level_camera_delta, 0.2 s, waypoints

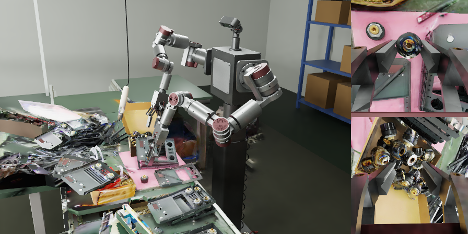R -134 736 1868, -29 93 -23, -71 -37 -60, 45. L -130 796 1561, -36 93 8, -27 -18 95, 37. Camera 880, 0 34 94, 100 0 0

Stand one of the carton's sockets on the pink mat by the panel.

R501504507502499502499 L503505494496499497463
